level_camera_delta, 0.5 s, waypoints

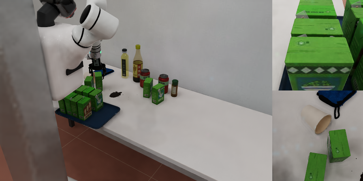R -212 637 1274, -2 94 34, 100 1 5, 56. L -365 773 1180, 63 69 -35, -49 0 -87, 0. Camera 788, 0 51 86, 100 0 0

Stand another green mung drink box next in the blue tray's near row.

R496501532508485500501 L500500500
